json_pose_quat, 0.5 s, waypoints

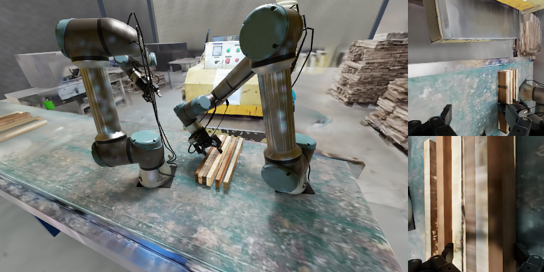R 135 22 31, -16 -55 -82, 23 79 -57, 87. L 441 400 232, -24 -66 -71, -24 -67 71, 81. Camera -564 -2 571, 85 9 -51, 9 -100 -4
{"right": {"position": [0.135, 0.022, 0.031], "rotation": [0.040, -0.134, -0.945, 0.296], "gripper": 0.087}, "left": {"position": [0.441, 0.400, 0.232], "rotation": [0.376, 0.910, -0.160, -0.068], "gripper": 0.081}}

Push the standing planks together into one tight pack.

{"right": {"position": [0.135, 0.022, 0.032], "rotation": [0.042, -0.134, -0.944, 0.298]}, "left": {"gripper": 0.080}}
